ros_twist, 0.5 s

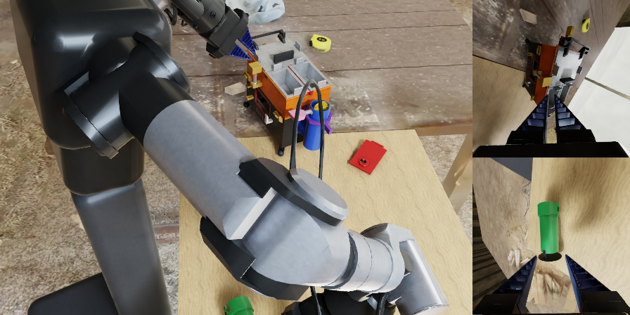R 108 -460 73, -55 31 -77, 79 -12 -61, 59. L 365 116 251, 62 -2 -78, 77 20 61, 15. Camera -108 -718 895, 32 61 -73, 89 -46 0

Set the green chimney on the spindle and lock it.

right_twist: {linear: {x: -0.001, y: -0.001, z: 0.000}, angular: {x: 0.00, y: 0.00, z: 0.00}}
right_gripper: {position: 0.059}
left_twist: {linear: {x: 0.000, y: -0.001, z: -0.001}, angular: {x: 0.00, y: 0.00, z: 0.00}}
left_gripper: {position: 0.014}
